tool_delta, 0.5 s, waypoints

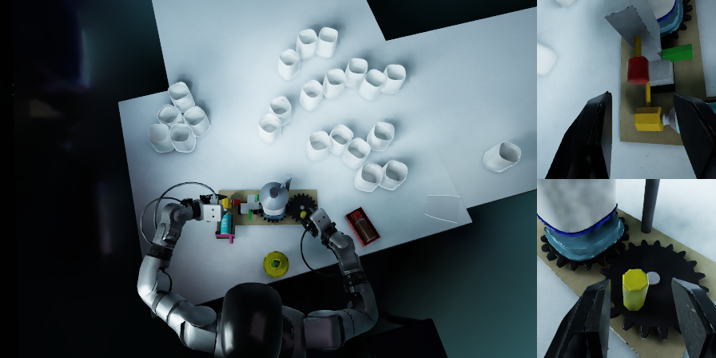R 121 1093 255, -58 47 67, 75 -1 66, 41. L -144 1019 271, 70 64 33, 1 45 -89, 42. Camera 1150, 0 94 33, 100 0 0

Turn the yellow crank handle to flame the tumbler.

R496497511501501499494 L500500500500500500499
